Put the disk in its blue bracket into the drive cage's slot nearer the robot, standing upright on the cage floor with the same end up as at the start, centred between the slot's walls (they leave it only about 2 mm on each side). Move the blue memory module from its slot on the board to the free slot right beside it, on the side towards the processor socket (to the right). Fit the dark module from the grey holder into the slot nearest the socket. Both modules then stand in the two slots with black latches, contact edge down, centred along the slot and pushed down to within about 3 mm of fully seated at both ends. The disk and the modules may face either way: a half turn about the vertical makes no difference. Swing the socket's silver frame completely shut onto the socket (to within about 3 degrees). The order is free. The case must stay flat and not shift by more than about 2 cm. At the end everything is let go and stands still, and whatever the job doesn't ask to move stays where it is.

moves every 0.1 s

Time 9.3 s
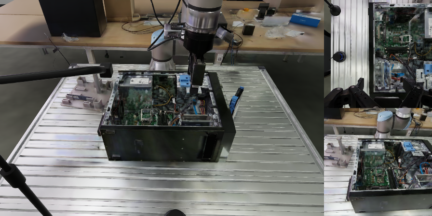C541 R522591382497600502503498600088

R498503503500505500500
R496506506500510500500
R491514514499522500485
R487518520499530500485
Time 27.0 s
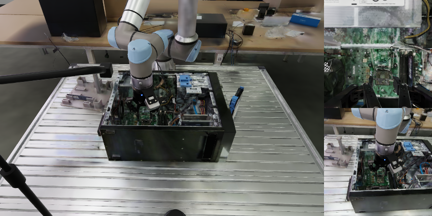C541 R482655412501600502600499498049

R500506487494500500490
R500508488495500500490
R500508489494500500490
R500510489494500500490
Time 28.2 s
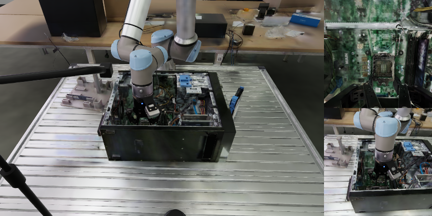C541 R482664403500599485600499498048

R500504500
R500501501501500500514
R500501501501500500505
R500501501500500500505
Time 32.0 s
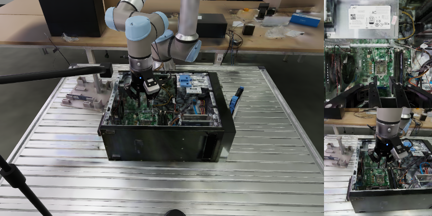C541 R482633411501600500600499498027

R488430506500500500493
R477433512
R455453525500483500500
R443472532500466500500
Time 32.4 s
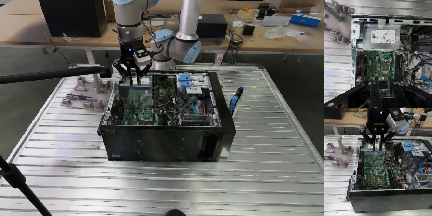C541 R472612417501600500600499509023

R431492540500458500500
R430498540500463500500
R429502542499467500500
R429502541499466500500
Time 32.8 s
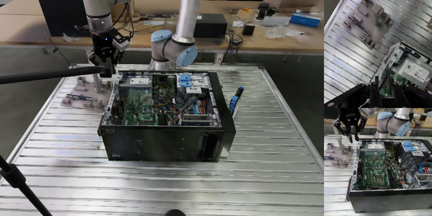C541 R447612431501600500584499554023

R429501541500466500500
R428502540500466500500
R428502541500466500500
R428504542500465500500
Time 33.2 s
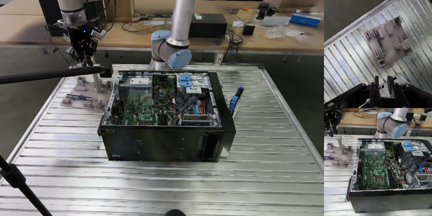C541 R421613446501600500554499584023

R433515538500464500500
R437527535500464500500
R454547526500478500500
R468560519500491500500
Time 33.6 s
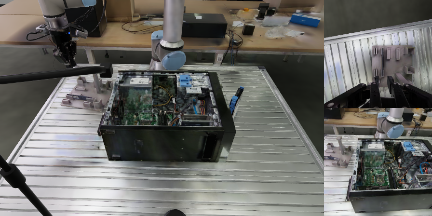C541 R400624457500600500521500598023

R486565509
R493560505
R499543501
R500530500
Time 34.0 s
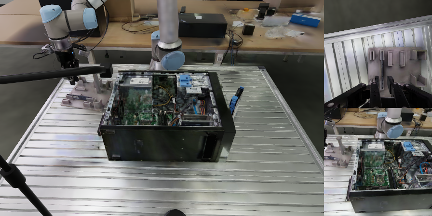C541 R398643459501600500521500598023

R500512500
R501506500
hold
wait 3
R499505500
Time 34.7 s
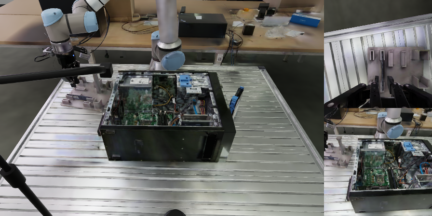C541 R398646459501600500521500598023

R500510501
R500524502
R501533503
R501537502
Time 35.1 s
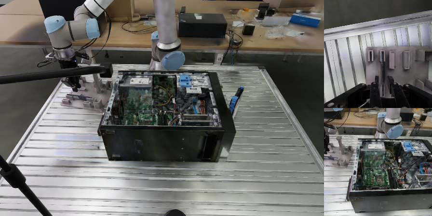C541 R398652459500600500521500598023

R501532502
R500524501
R500519501
R500514500
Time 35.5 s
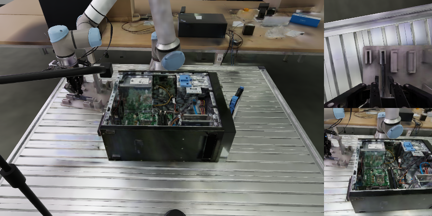C541 R398662460500600500521500598023

R500512500
R500507500
R500503500
hold
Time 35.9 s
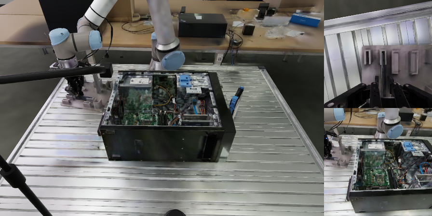C541 R398665460500600500521500598023

hold
R500501501500499500500
hold
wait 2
R500500501501500500477
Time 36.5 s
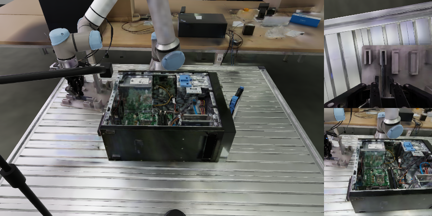C541 R398665460500600500520500598023

R500500501501500500477
R500500500500500500478
R500500500500500500495
hold
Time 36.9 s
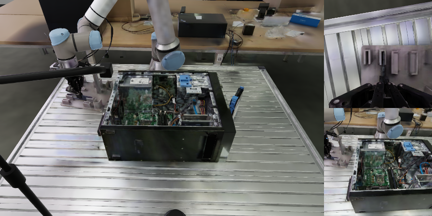C541 R398665460500600501520499598004

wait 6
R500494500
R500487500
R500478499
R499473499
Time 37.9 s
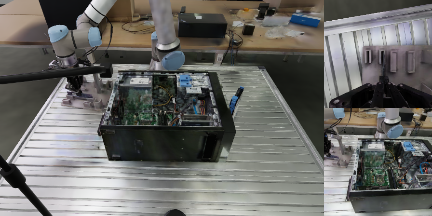C541 R398660460501600501520499598004

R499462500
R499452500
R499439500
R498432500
